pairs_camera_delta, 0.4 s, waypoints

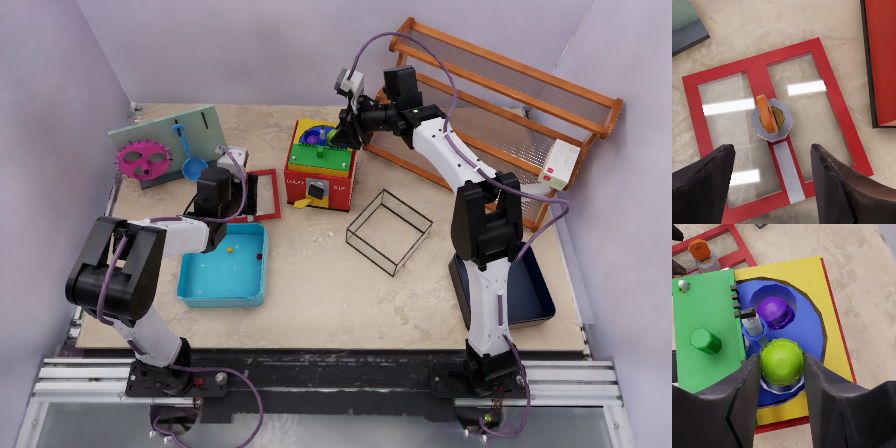R 2 -207 999, -87 -6 50, 32 -83 46, 32. L -226 -76 1058, 12 -50 85, 99 15 -6, 57. Camera 963, 2 -48 -88

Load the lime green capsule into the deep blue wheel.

R: position x=+0 y=+0 z=+2 rotation rx=-0.5 ry=+0.0 rz=+0.0 grip=+15 | L: rotation rx=+0.1 ry=+0.0 rz=+0.0 grip=-1
